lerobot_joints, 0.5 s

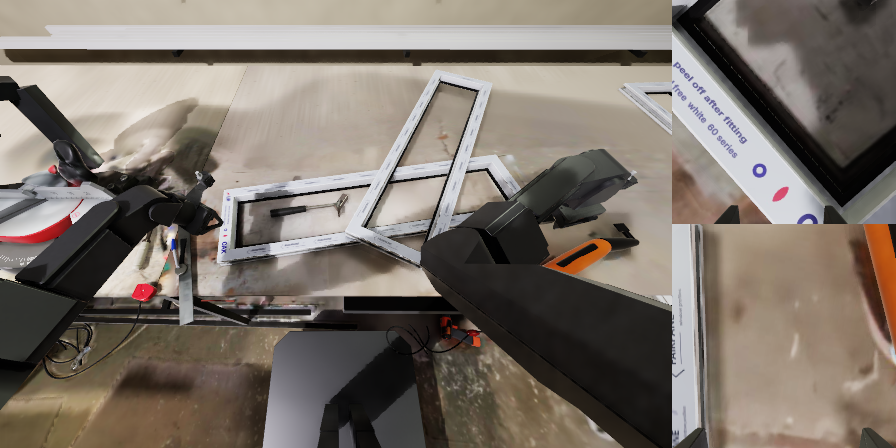R joints -39 -4 -57 -80 38 -26 80, 505 -496 162, 6 -33 -94, -99 -16 0, 59. L joints 13 -47 -22 84 46 -22 -58, 526 352 112, 34 -22 -92, -53 -85 1, 33. Torso joints 20. Base. Camera 217 27 626, 50 0 -87, 0 -100 0
{"right_j1.pos": -38.9, "right_j2.pos": -4.1, "right_j3.pos": -56.7, "right_j4.pos": -80.0, "right_j5.pos": 38.5, "right_j6.pos": -25.6, "right_j7.pos": 80.4, "right_grip.pos": 59, "left_j1.pos": 12.6, "left_j2.pos": -46.8, "left_j3.pos": -21.7, "left_j4.pos": 83.7, "left_j5.pos": 45.9, "left_j6.pos": -21.7, "left_j7.pos": -58.2, "left_grip.pos": 33, "t1.pos": 20.0, "forward.pos": 0.0, "left.pos": 0.0, "turn_left.pos": 0.0}

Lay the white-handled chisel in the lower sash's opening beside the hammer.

{"right_j1.pos": -38.9, "right_j2.pos": -4.1, "right_j3.pos": -56.7, "right_j4.pos": -80.0, "right_j5.pos": 38.5, "right_j6.pos": -25.6, "right_j7.pos": 80.4, "right_grip.pos": 60, "left_j1.pos": 4.6, "left_j2.pos": -51.3, "left_j3.pos": -15.0, "left_j4.pos": 85.7, "left_j5.pos": 49.6, "left_j6.pos": -15.7, "left_j7.pos": -56.2, "left_grip.pos": 33, "t1.pos": 20.0, "forward.pos": 0.0, "left.pos": 0.0, "turn_left.pos": -0.1}
